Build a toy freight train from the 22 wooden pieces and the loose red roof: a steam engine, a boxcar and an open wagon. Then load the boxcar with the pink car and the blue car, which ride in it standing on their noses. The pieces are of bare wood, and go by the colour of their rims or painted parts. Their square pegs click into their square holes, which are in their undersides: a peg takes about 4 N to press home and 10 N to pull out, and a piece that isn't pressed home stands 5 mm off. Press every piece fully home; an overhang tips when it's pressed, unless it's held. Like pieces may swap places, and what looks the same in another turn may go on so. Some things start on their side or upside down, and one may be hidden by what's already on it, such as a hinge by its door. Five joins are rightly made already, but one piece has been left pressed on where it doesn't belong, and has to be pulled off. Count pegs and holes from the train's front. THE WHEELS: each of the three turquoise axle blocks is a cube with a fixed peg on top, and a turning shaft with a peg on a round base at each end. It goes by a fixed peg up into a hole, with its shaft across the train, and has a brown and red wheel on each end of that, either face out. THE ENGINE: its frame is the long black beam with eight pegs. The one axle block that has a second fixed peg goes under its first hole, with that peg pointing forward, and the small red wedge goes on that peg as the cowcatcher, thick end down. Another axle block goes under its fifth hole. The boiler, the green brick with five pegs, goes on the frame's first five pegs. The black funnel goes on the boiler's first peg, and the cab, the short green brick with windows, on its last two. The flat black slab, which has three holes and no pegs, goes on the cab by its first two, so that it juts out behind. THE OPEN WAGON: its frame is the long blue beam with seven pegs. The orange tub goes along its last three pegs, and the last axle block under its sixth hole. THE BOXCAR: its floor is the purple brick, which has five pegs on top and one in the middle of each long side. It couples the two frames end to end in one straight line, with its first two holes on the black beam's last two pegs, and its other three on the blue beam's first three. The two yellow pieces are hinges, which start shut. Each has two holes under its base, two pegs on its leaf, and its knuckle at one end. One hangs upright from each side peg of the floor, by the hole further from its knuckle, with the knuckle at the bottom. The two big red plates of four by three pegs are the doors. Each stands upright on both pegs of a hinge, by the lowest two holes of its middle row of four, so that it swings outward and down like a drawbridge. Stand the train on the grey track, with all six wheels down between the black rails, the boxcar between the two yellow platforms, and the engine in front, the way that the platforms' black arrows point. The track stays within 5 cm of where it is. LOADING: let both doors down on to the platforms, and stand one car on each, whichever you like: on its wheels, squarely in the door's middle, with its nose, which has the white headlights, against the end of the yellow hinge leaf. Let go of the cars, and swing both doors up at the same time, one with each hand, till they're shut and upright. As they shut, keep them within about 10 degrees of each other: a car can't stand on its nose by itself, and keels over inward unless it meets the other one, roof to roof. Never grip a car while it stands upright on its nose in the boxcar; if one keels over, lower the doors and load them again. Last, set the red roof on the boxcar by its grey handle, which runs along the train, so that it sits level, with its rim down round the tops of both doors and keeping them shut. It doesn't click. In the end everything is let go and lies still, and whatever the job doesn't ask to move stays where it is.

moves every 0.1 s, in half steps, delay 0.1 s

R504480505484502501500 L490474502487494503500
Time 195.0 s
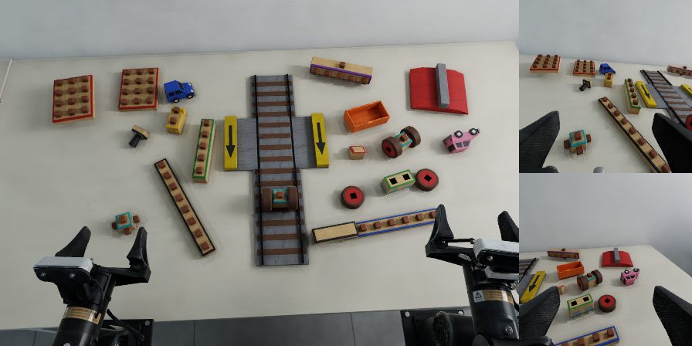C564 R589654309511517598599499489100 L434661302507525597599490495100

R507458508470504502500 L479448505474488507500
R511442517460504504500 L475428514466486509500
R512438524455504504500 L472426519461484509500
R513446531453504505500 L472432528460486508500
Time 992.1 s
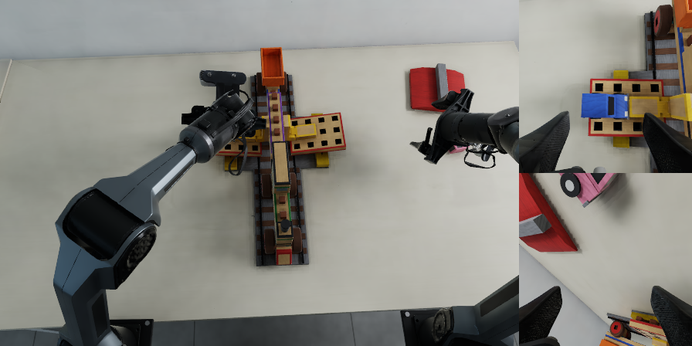C564 R594683370479580557448540425095 L478673366484585551599517503079

R555506497492546529500
R555508497492546529500
R555508494492546529500
R556508493493544530500
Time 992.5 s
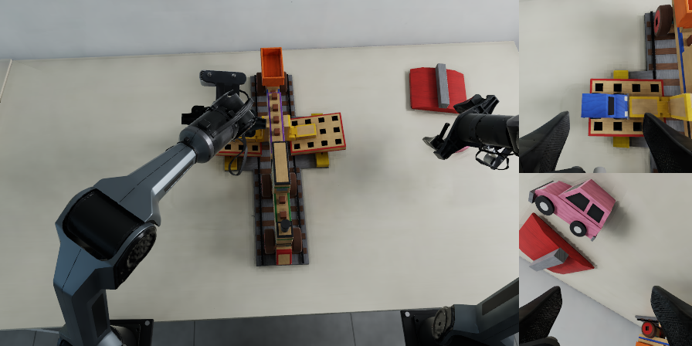C564 R603683370483579559426530439095 L478673366484585551599517503079

R554506492493544530500
R555506490493544530500
R555506490495546531500
R553508489495546531500
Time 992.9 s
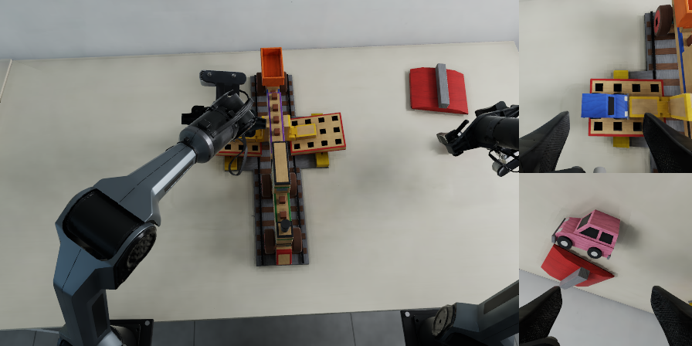C564 R612682369486578562411517458095 L478673366484585551599517503079

R550512490496542529500
R545516492496536525500
R539518495498530521500
R522522500499520515500
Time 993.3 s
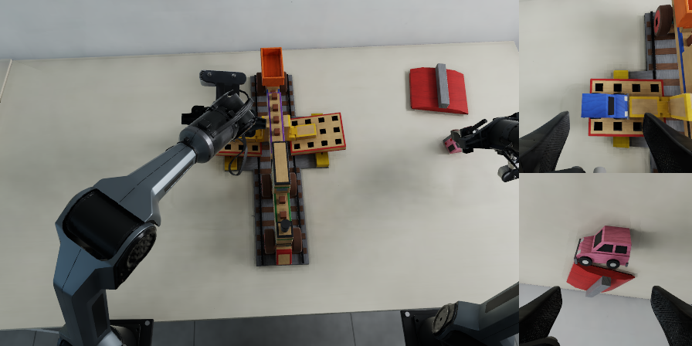C564 R620683367489577563403506477095 L478673366484585551599517503079

R510524503499512511500
R504526505499506506500
R503528504
R503528504
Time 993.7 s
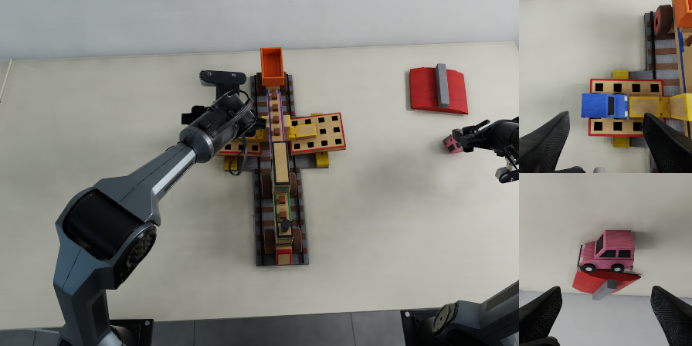C564 R620686368489576564402502481095 L478673366484585551599517503079

R501530503
R499526502
R498522499
R500518496
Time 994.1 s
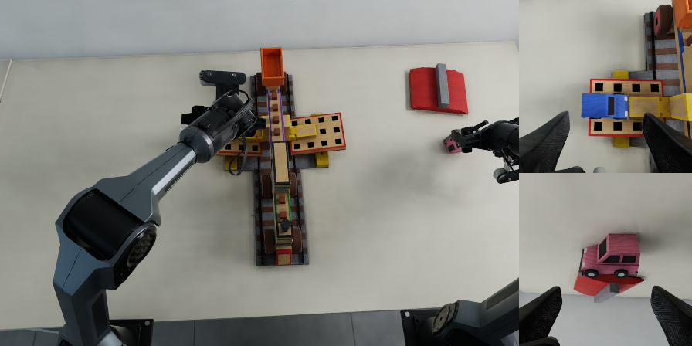C564 R621687369489576565402502481095 L478673366484585551599517503079

R498516495
R498516495
R498516495
R498516495
R498516495
R498516495
R498516495
R498516495
R498516495
R498514495
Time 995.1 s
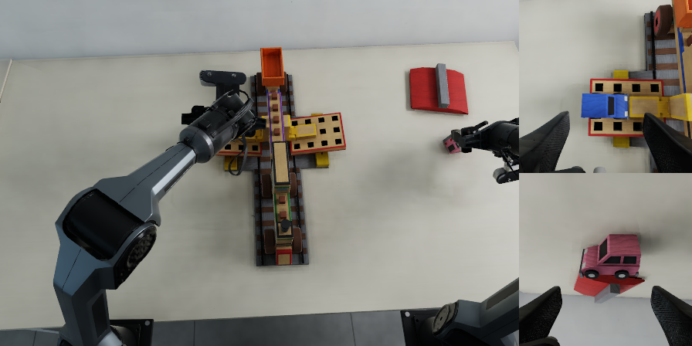C564 R621688369489576564402502482095 L478673366484585551599517503079

R499510497
R499506497
hold
hold
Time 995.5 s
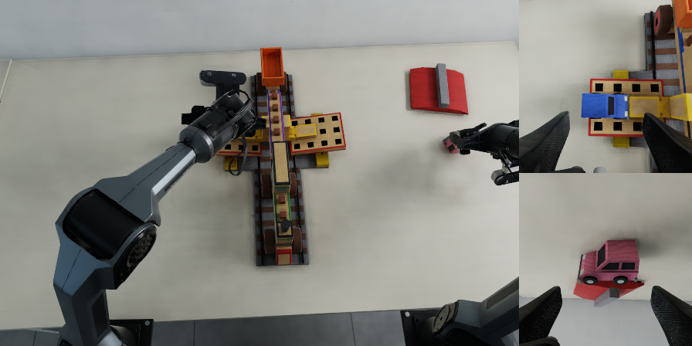C564 R621689368489576564402501482095 L478673366484585551599517503079

hold
R499516506
R496530512
R495536513
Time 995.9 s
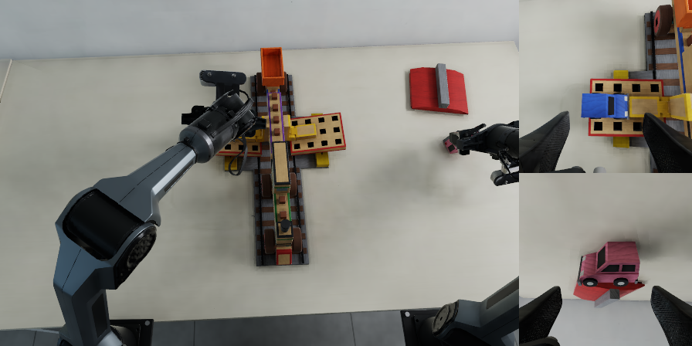C564 R621692369489576564402501482095 L478673366484585551599517503079

R496524512
R497520510
R498516508
R497516510
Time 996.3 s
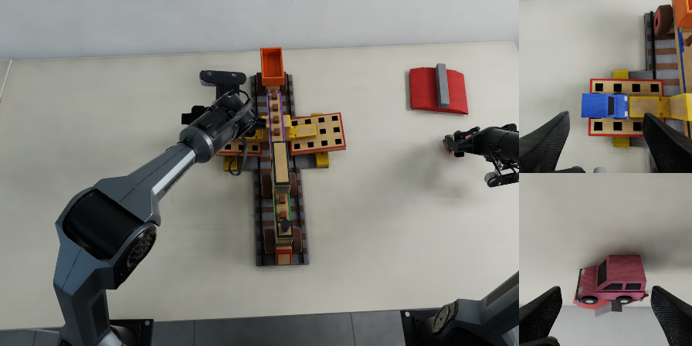C564 R621696370490577563401501483095 L478673366484585551599517503079

R497514510
R497514510
R497514510
R497512510
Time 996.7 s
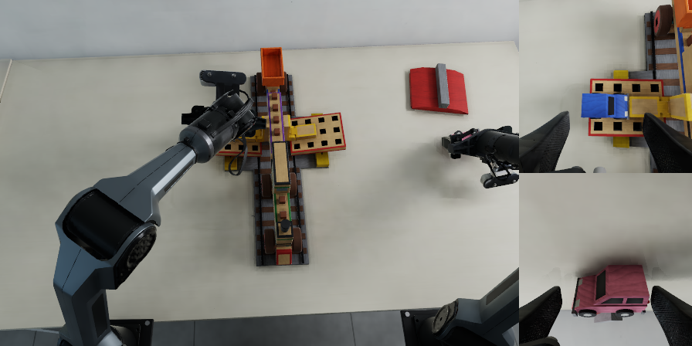C564 R620699371490577563401501483095 L478673366484585551599517503079

R498506508
R499500506
R499496506
R499496506
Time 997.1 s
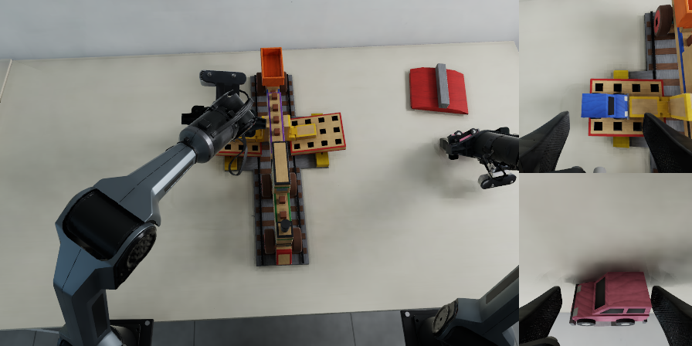C564 R620700371490577563401501483095 L478673366484585551599517503079

R500496504
R500496504
R499494506
R499496506
R500496504
R499496506
R500494504
R500496504
R500496504
R499494506
R497494505
R497494505
R497494505
R499494506
R499494506
R499494506
R499494506
R499494506
R500496504
R500496504
R501496503
R501496503
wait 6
R500500500500498500460
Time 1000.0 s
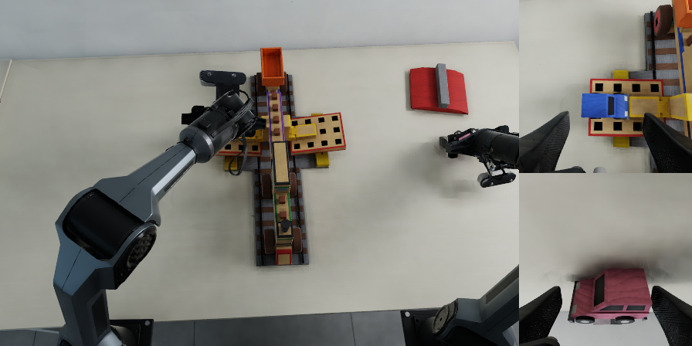C564 R620700372490577563402501482088 L478673366484585551599517503079

R500500500500498500460
R500500500499498502460
R498500499499500502460
R498500499499500502460
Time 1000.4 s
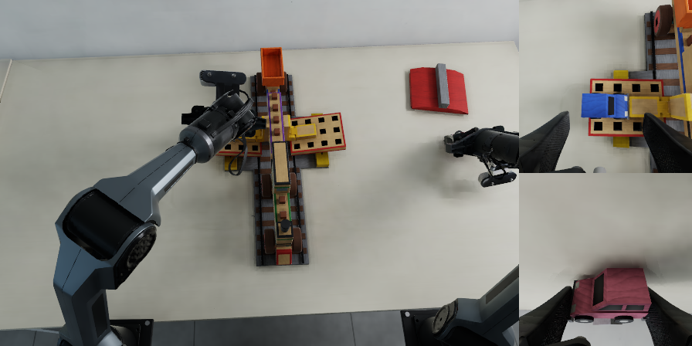C564 R620700372490577563402502482071 L478673366484585551599517503079

R498500499501500503460
hold
hold
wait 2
R496500500
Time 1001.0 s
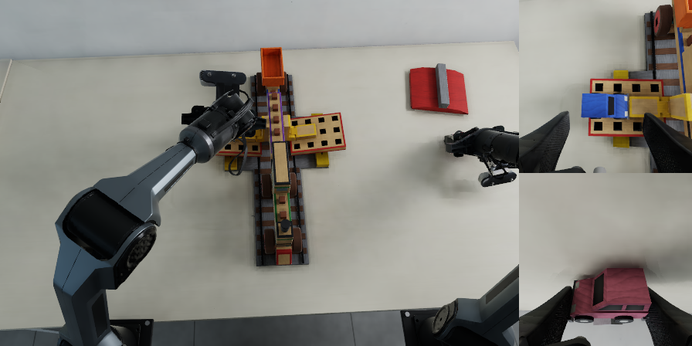C564 R620700372490577563402501482071 L478673366484585551599517503079

R496502500
R496502498
hold
hold
